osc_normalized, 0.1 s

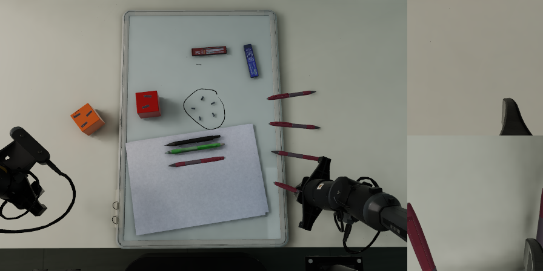R 188 -253 22, 7 16 -98, -93 37 0, 9. L 223 324 124, -1 -1 -100, -69 -72 1, 40. Camera 164 -17 865, 19 -2 -98, -4 -100 1

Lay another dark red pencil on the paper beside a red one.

[-0.002, 0.002, 0.074, -0.003, -0.003, 0.017, 1.00, 0.000, 0.000, 0.000, 0.000, 0.000, 0.000, 0.21]
